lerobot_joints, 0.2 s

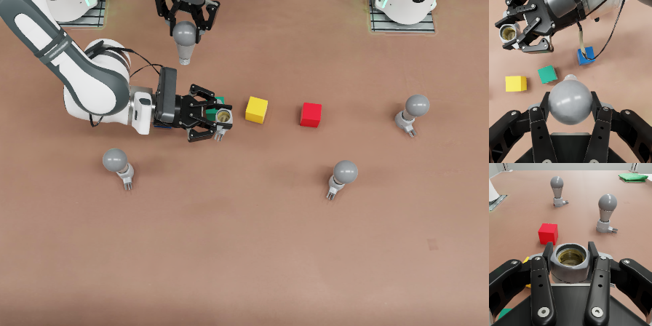R joints -3 31 40 -120 99 137 -150, 456 -15 173, -2 96 -29, 100 2 0, 45. L joints -54 17 -17 -103 28 131 -70, 295 -109 268, 35 -14 -93, -30 -95 3, 58. Camera 859 22 1042, -31 0 -95, 0 100 1
{"right_j1.pos": -3.4, "right_j2.pos": 31.1, "right_j3.pos": 40.2, "right_j4.pos": -120.3, "right_j5.pos": 98.8, "right_j6.pos": 137.0, "right_j7.pos": -150.4, "right_grip.pos": 52, "left_j1.pos": -53.7, "left_j2.pos": 17.2, "left_j3.pos": -16.7, "left_j4.pos": -102.8, "left_j5.pos": 28.1, "left_j6.pos": 131.2, "left_j7.pos": -70.0, "left_grip.pos": 66}

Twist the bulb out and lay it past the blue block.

{"right_j1.pos": -3.4, "right_j2.pos": 31.1, "right_j3.pos": 40.2, "right_j4.pos": -120.3, "right_j5.pos": 98.8, "right_j6.pos": 137.0, "right_j7.pos": -150.4, "right_grip.pos": 6, "left_j1.pos": -61.7, "left_j2.pos": 22.2, "left_j3.pos": -12.6, "left_j4.pos": -105.4, "left_j5.pos": 55.0, "left_j6.pos": 143.4, "left_j7.pos": -88.7, "left_grip.pos": 21}
